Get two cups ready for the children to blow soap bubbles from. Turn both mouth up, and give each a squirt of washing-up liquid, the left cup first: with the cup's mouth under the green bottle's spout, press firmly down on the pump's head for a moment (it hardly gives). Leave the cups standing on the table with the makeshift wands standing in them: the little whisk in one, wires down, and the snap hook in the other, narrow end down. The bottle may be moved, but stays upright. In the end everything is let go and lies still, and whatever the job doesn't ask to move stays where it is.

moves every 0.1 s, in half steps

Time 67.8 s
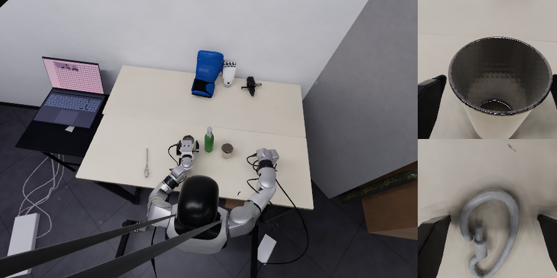C562 R579762344503600494595499530068e561702311 L477749381496534594600503504081e449733304

hold
hold
R498500500500500502460
R498500500500500502460
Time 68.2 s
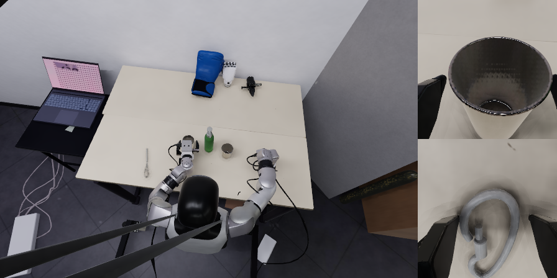C562 R579762343503600494595499531050e561702311 L477749381496534594600503504081e449733304

R496500500500500502460
R498502500500500500460
R498500500500500500460
R498500500500500500460
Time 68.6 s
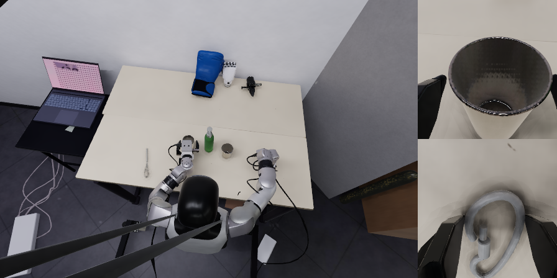C562 R579762343503600494595499531046e561702311 L477749381496534594600503504081e449733304

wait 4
R496484502502500502490 L500494480
R496470504506500503490 L501486458
R488450515519496508490 L502484445496504500500
R481438524531494511490 L504486445492508501500
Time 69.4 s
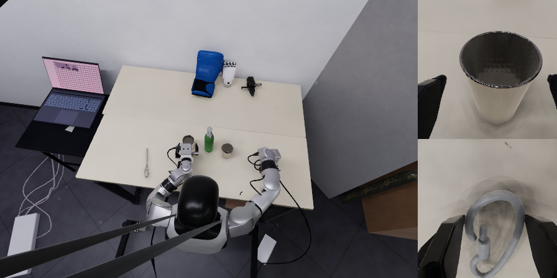C562 R578756344500600500595500530046e565699308 L476747375496534594600503503081e447733301

R471438531540492514490 L504494459486514504500
R463446534542490518490 L501500472482516504500
R464448538544490517490 L494508483476518505500
R464446542546490517490 L495510487474518505500
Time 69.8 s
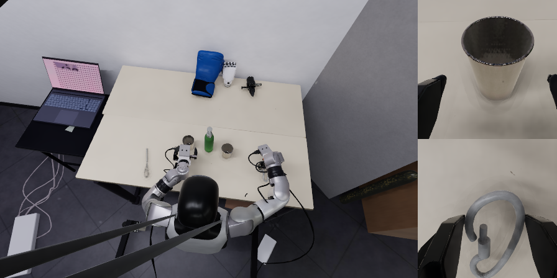C562 R574750348492597521594501534046e571698300 L475747371503544590600506493081e442731301

R462444542548490517490 L491510491472520505500
R463442544548490517490 L487514491470522505500
R460440543548490517490 L475516493468518505500
R458438543550490517490 L469518493466514504500
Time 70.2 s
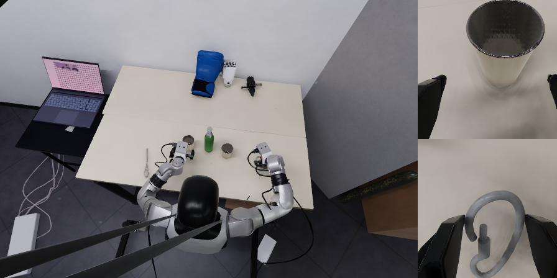C562 R568744353481589542592501540046e574700294 L472748370511559580598509480081e437726304

R452438541550490517490 L455516493468506501500
R446432542550490517490 L441514494470498501500
R440432541550492517490 L429512494472490499500
R436434537548492517490 L421508493474484497500
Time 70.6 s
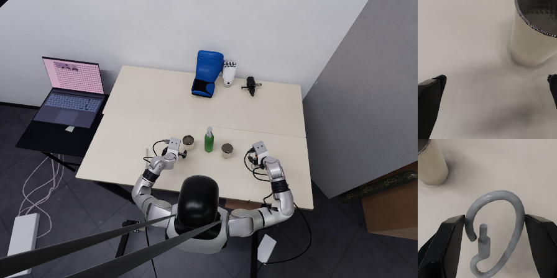C562 R558738358470573561590500545046e575705289 L461750368509572569598507480081e433721306

R455446527536494512490 L441506494481488496500
R458446525533494510490 L441504494483486496500
R454448525535496510490 L431504495482482498500
R456456521531496511490 L435502497484482498500
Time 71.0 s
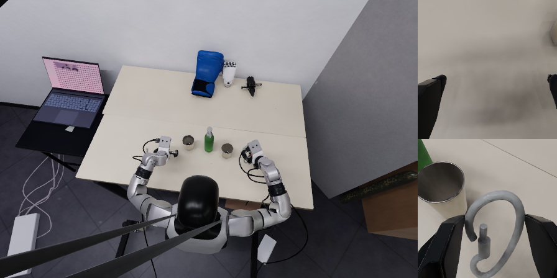C562 R549732362463560571588498548046e574709289 L450751367503579561599505488081e430717306

R456452521533496510490 L433502495484482498500
R454448523536494512490 L427504494484480498500
R458454521533494510490 L433502495486482498500
R462452520533496508490 L433504495484482498500
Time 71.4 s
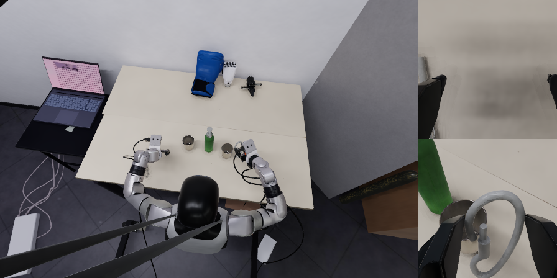C562 R540727366456544578586497551046e572714289 L439751367498585553600504498081e427713306

R462454520533498508490 L431504493484482498500
R460458516531496509490 L429504492484482500500
R477472511521498504490 L453508491488488501500
R483474508518500502490 L459506494490490501500
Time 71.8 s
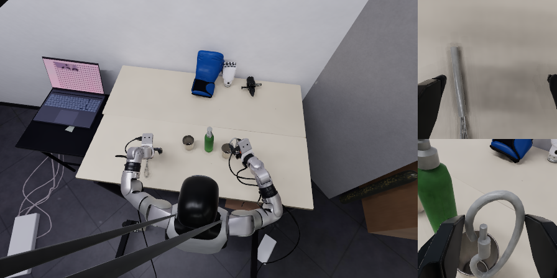C562 R534723368452532582585494552046e570718290 L431751366495588547600503505081e427709307

R483476508519500504490 L461504494490490501500
R481472508519498504490 L457504495490490501500
R487476507516498502490 L463506492490490501500
R489478507514500502490 L467504494492492503500
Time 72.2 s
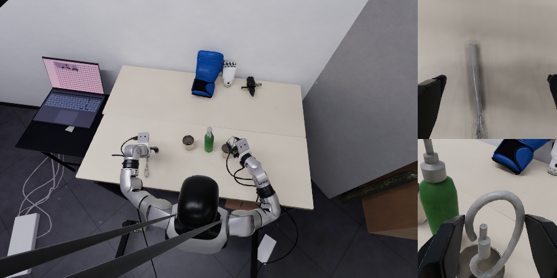C562 R531721369450525583585492553046e568719291 L426752366494590542600502510081e427706309

R489478507512500503490 L471504493494492503500
R490478505512500503490 L471502495494494503500
R490478505512500503490 L473502495494494501500e496478502
R490478505512500503490 L471502495494492503500e496478502
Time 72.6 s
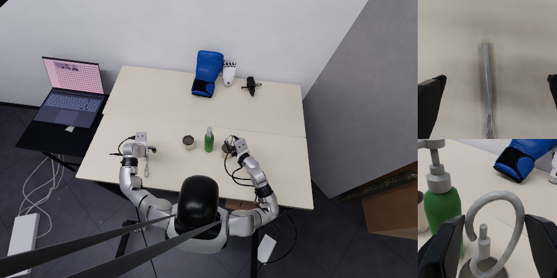C562 R528719370449520584584491553046e567720291 L422751365492592539599504512081e427704310

R494482505510500501490 L479504494496494500500
R500484502508500501490 L493506495
R502486502506500501490 L494500497
R502486502 L494500499
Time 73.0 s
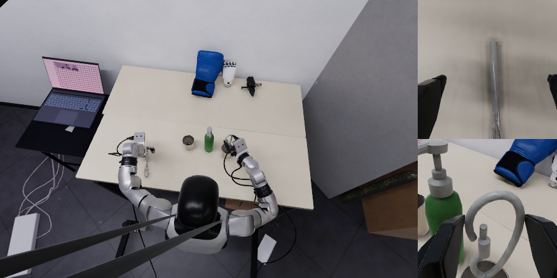C562 R528719371449519584584491553046e567721292 L421752365491592538599504513081e426703310

R504488502 L494500497
R502488500 L494500497
R502488502 L496500498
R502490500 L496500498
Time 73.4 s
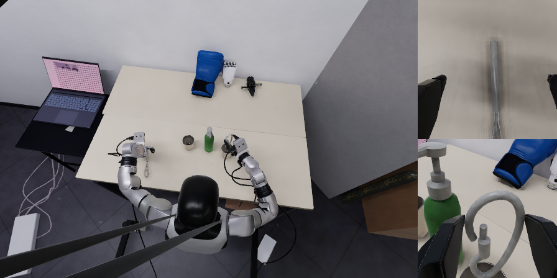C562 R528718371449518584585490553046e567721292 L421752365492592538599504513081e426703310

R500494500 L496500498
R500496500
hold
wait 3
R502514498
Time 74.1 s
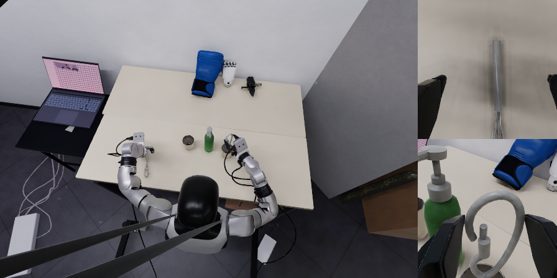C562 R528717371449517585584490553046e567721291 L420752365491592538599504514081e426703310

R502528498
R502544496
R500556496
R500558496
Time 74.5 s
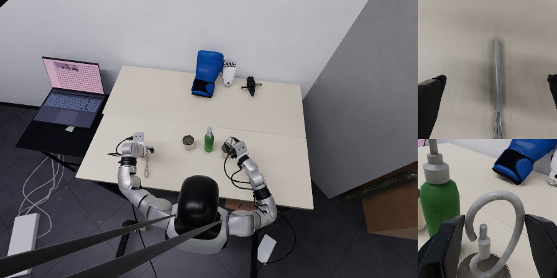C562 R529724370450516585585490552046e566724288 L420752365491592538599504514081e426703310

R500558496
R499554494
R499548494
R498538496
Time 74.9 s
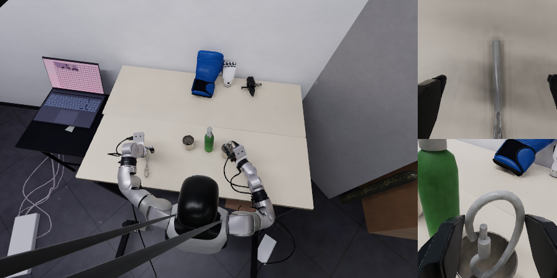C562 R529732370450516585585490552046e564727286 L420752365491592538599504514081e426703310

R498526496
R498524496
R497524494
R495526494
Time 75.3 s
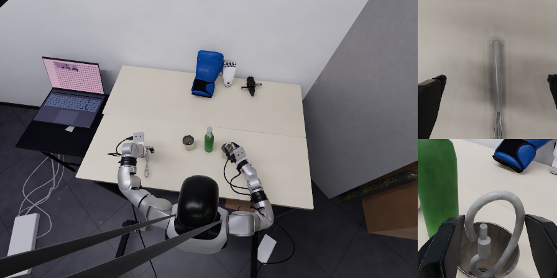C562 R530735370450516585585489552046e564728285 L420752365491592538599504514081e426703310

R495526494
R495524494
R497526494
R495520494
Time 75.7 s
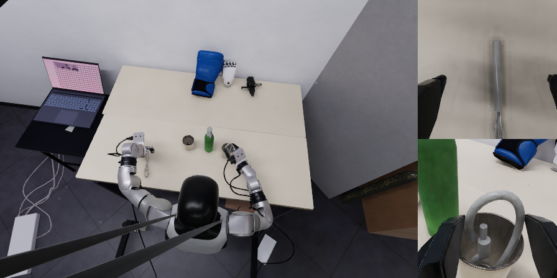C562 R530738369450516585585489552046e563729284 L420752365491592538599504514081e426703310

R496514496
R494510497
R494508497
R494506497
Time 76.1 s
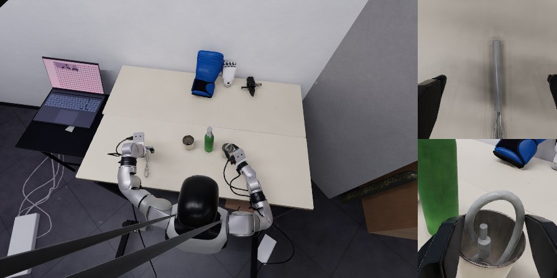C562 R530739369450516585585489552046e563729284 L420752365491592538599504514081e426703310

R493506495
R496506496
R496504496
hold
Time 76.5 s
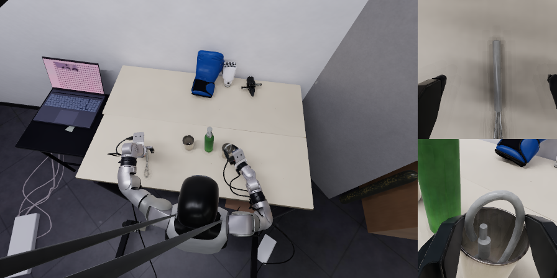C562 R529740369449517585584490553046e563729284 L420752365491592538599504514081e426703310

hold
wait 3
R500500500500500500529 L500506502500500500460
R500500500500500500529 L500512504500500500460
R500500500500500500524 L501516506500500500469
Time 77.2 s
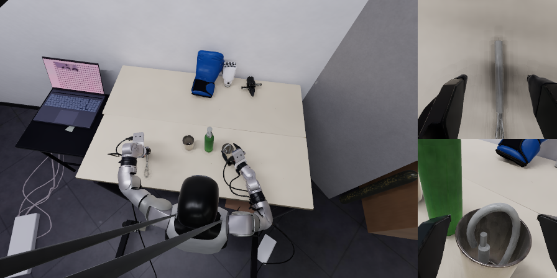C562 R529740369449517585584490553071e563729284 L420753365491592538599504514044e427703310

R500500500500500500506 L505518506500500500488
L503518506
L503518506
L500520504
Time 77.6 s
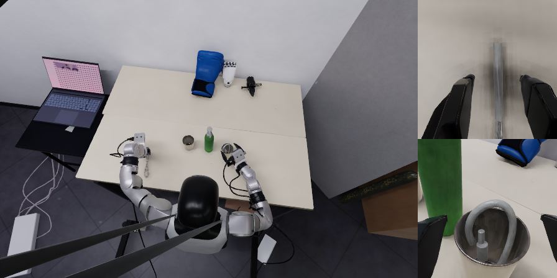C562 R529740369449517585584490553074e563729284 L420756366491592538599504514037e427704311

L503520506
L503520506
L502512504
L500512504
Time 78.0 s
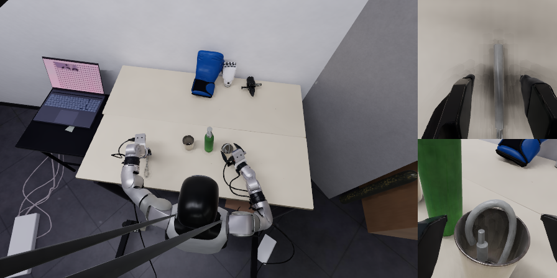C562 R529740369449517585584490553074e563729284 L420758366491592538599504514037e428705312

L502514502
L502518502
L504518502
L502520496
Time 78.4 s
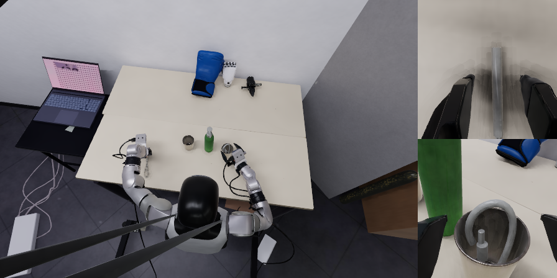C562 R529740369449517585584490553074e563729284 L420760367491592538599504514037e429706312

L500518496
L502518496
L502518498
L502518498
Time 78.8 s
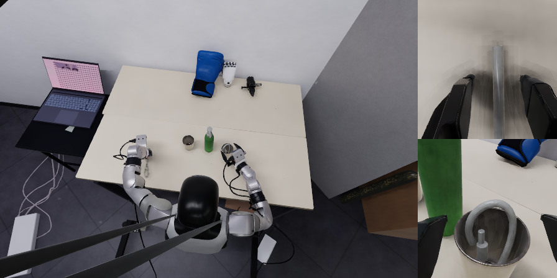C562 R529740369449517585584490553074e563729284 L420762367491592539599504514037e429706312

L500518496
L500500500500500500500
L500500500
hold
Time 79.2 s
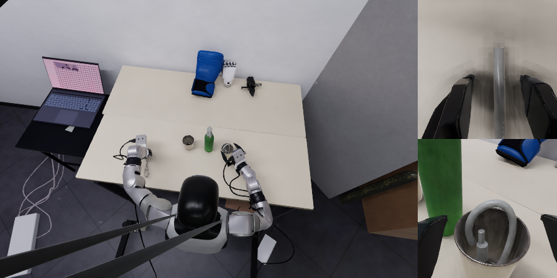C562 R529740369449517585584490553074e563729284 L420762367491592539599504515037e429706312

hold
hold
hold
L502502500502500500463
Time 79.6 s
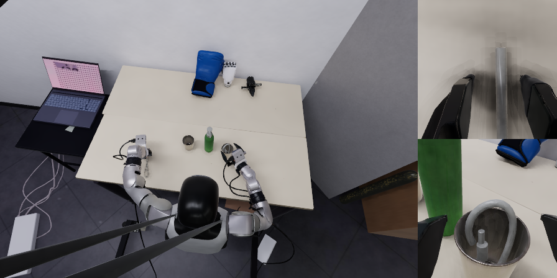C562 R529740369449517585584490553074e563729284 L420762367491592539599504515029e429706312

L502502500502500500463
L502502500500500500479
L500502498500498498492
L500502498500500498492
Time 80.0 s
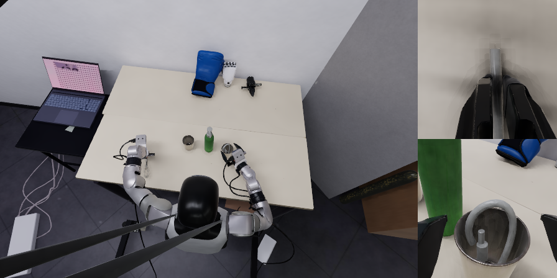C562 R529740369449517585584490553074e563729284 L420762368491591539599504515008e429707312

L502500500500500500492
hold
hold
hold
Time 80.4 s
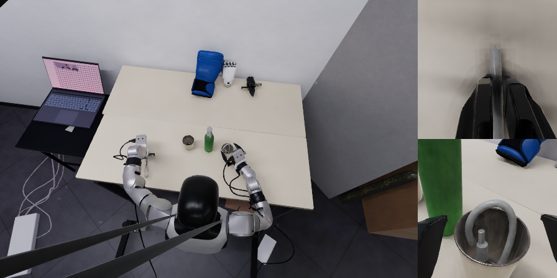C562 R529740369449517585584490553074e563729283 L420762368490591539599504515008e429706312

hold
R508492485 L502482502
R517484472 L504466504504500500492
R519478470 L516442514514502500492
R517474474 L527426527526504501492
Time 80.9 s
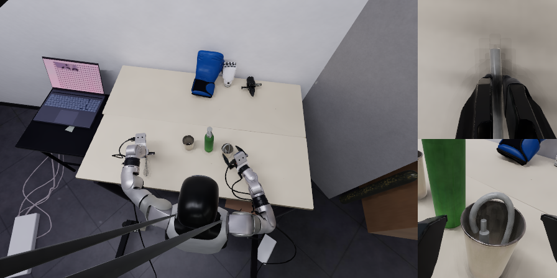C562 R531738364449517584584490553074e565728280 L421757368490590543599504514008e428706311

R514478480 L531432527526504501492
R511482487 L536430534530504503492
R509486493 L538426538534502502492
R510490495 L534432537534502502492
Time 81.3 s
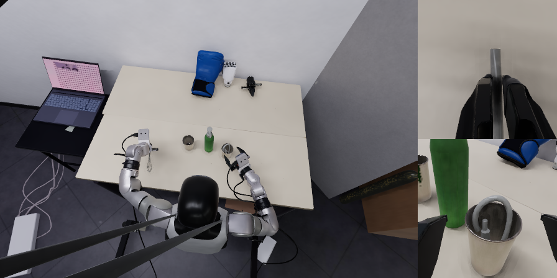C562 R532736362448517584584490554074e567726277 L427746373489581557599504513008e426706308

R510492497 L538432536536504502492
R508492497 L540430538538504502492
R508494497 L538436534534502502492
R508494497 L538434534534502502492
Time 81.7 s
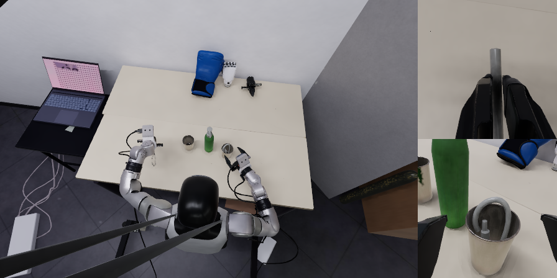C562 R533735361448516584584490554074e567726276 L434737379489568572599504511008e426708307

R508494499 L540432534536502502492
R508494499 L534438531534502502492
R508494499 L535434530537500504492
R508494499 L540430532541500504492
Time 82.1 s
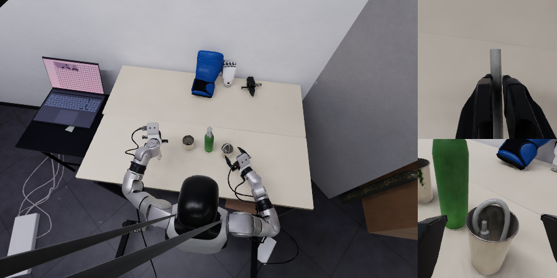C562 R533734360448516584584490554074e568725276 L441728384491554584600503509008e428710308

R506496501 L537438526535500504492
R508496499 L541440522537498504492
R508494499 L552440518539498506492
R506494499 L548444517537500504492
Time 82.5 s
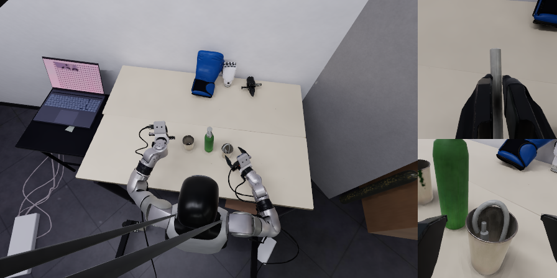C562 R533733360448516584584490554074e568725276 L449720387490536593600503509008e431714310

R506494499 L552444512537498504492
R508496499 L559446508539496504492
R508496499 L559448506537498504492
R508496497 L557446504537498506492
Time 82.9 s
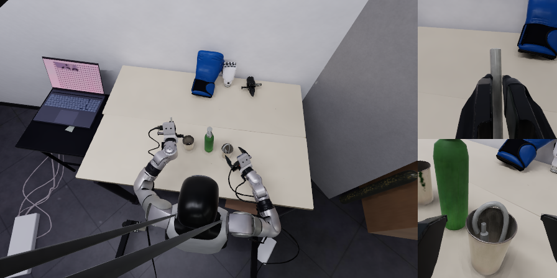C562 R533732360448516584584490554074e568725276 L459714389489518598599503511008e437717313

R508496497 L557448504537498504492
R508496497 L559452504537498504492e546520517
R508496499 L534464502526498503493e531514511
R508496499 L526466501521496504493
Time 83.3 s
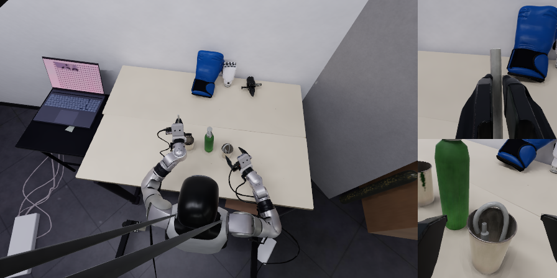C562 R534732359448516584584490554074e569724275 L468709390488503599599502512008e443720315

R508498499 L526466501520498502492
R508498499 L532468501520498502493
R506498501 L526472501518498502493
R506498501 L522474502516500502493
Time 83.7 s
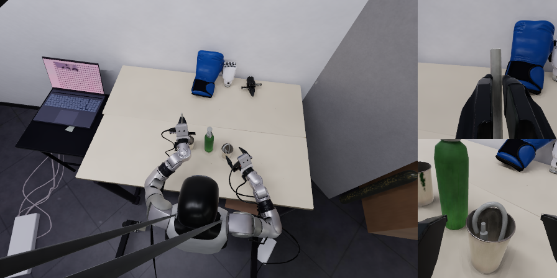C562 R534732359449516584584490553074e569724275 L472706390487495599599502513008e446721316

R504498500 L518476500514500502493
R504496500 L520476500514500500493
L522476500514500500493
L520476500514500500493
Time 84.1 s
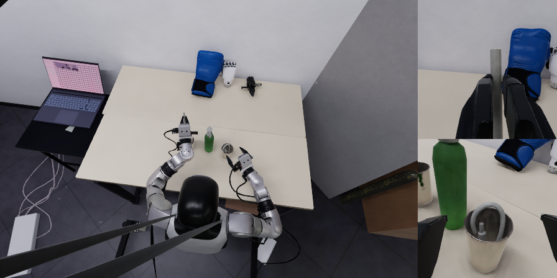C562 R535731359449516585584490553074e569724275 L475704391487490599599502513008e448721316

L514480498510500501493
L510482499508500501493
L508484497506500501493
L508484497506500501493
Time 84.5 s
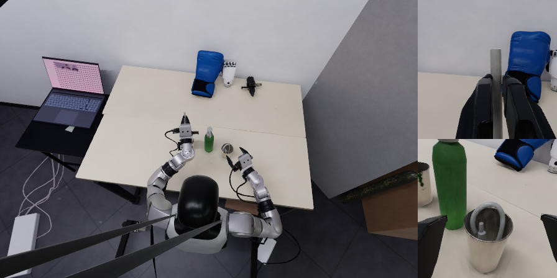C562 R535731359449516585584490553074e569724275 L475704391487488598599502514008e448721317

L508484497506500499493
L508484497506502499493
L506488497
L504490500
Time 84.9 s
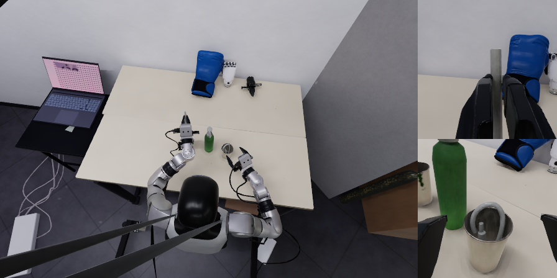C562 R535731359449516585584490553074e569724275 L476702390487486598599502513008e449721317

L502494500
hold
hold
hold
L500514500
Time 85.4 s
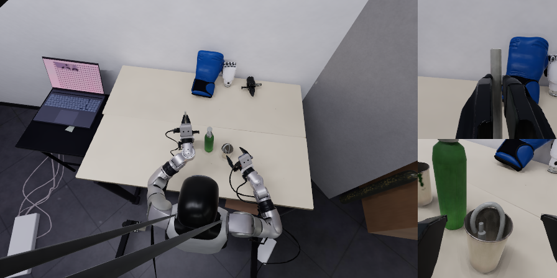C562 R535731359449516585584490553074e569724275 L476702390487485598599502513008e449721317

L500530500
L500550500
L500562498
L500566498
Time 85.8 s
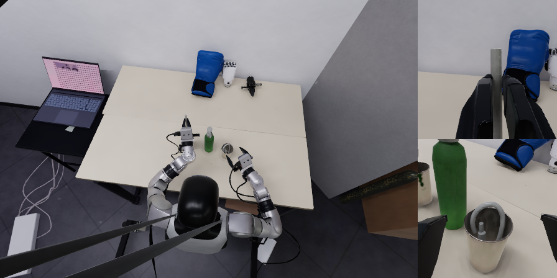C562 R535731359449516585584490553074e569724275 L476710390487486598599501513008e449724314

L500566498
L500560498
L500552498
L502544498
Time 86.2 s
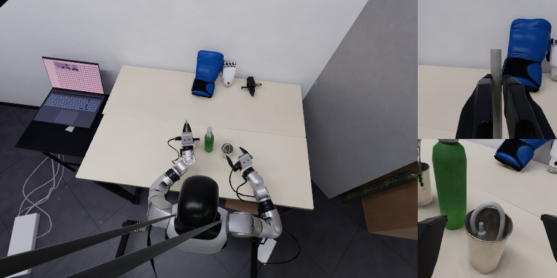C562 R535731359449516585584490553074e569724275 L476719390487485598599501514008e450728311

L502530498
L500526498
L500526498
L502528498
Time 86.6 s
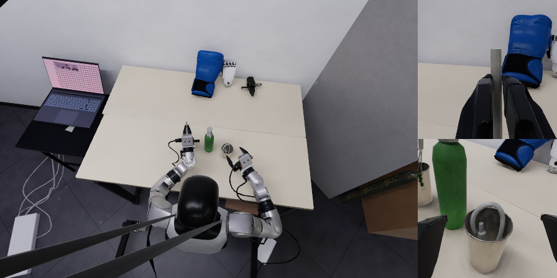C562 R535731359449516585584490553074e569724275 L476723390487485598599501514008e451729310

L502526498
L502526498
L500526498
L502526498
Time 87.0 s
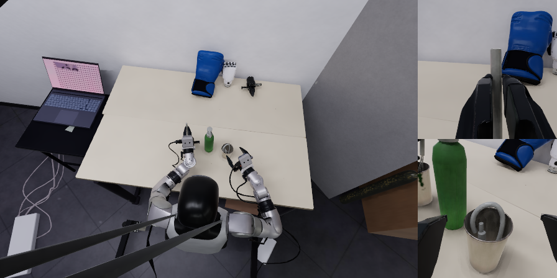C562 R535731359449516585584490553074e569724275 L476726390487485598599501514008e452730310

L502518498
L502514498
L502510498
L502510498
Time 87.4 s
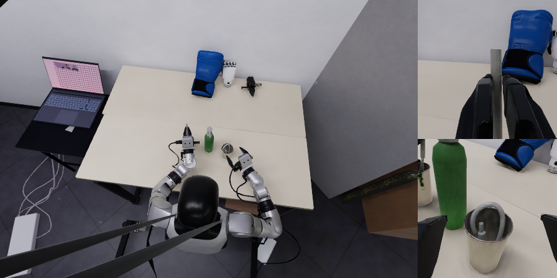C562 R535731359449516585584490553074e569724275 L476727390487485598599501514008e453730309

L502508496
L502508496
L502506498
hold
